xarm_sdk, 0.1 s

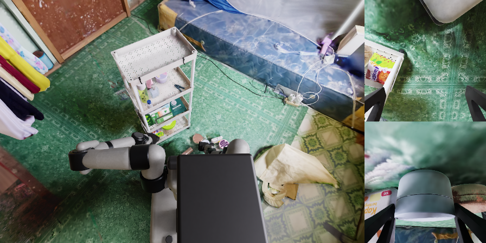R 382 -141 44, 57 -7 -82, 11 99 0, 67. L 245 241 358, 1 3 -100, -83 55 1, 89. Camera -161 43 1494, 46 0 -89, 0 -100 0
right.set_servo_cartesian([381.8, -141.0, 44.3, 180.0, 35.3, 173.4])
right.set_gripper_position(630)
left.set_servo_cartesian([245.3, 240.6, 358.2, 179.4, 1.8, -123.6])
left.set_gripper_position(843)

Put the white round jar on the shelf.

right.set_servo_cartesian([385.3, -148.4, 46.4, 181.1, 35.5, 173.5])
right.set_gripper_position(532)
left.set_servo_cartesian([245.2, 240.4, 358.5, 179.4, 1.8, -123.6])
